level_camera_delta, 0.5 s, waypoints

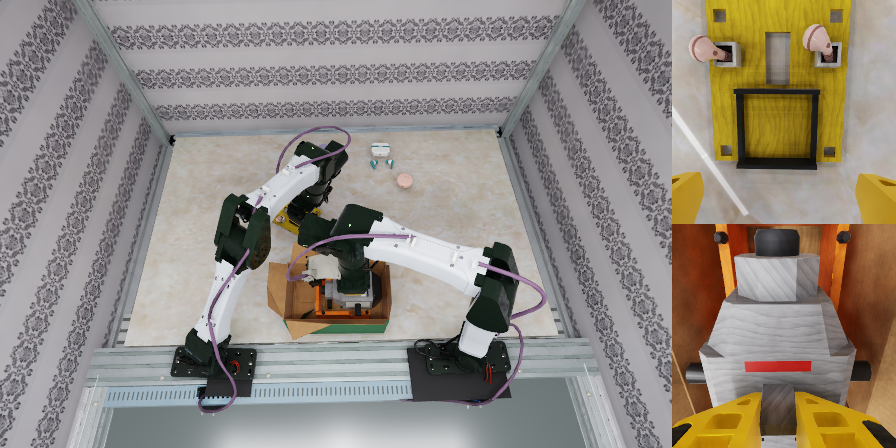R 28 776 288, 4 100 -1, 0 1 100, 15. L -95 879 549, -23 96 12, 51 2 86, 77. Camera 956, -1 87 49, 100 1 0

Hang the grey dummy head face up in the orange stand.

R497548502502500502485 L500500500500500500501
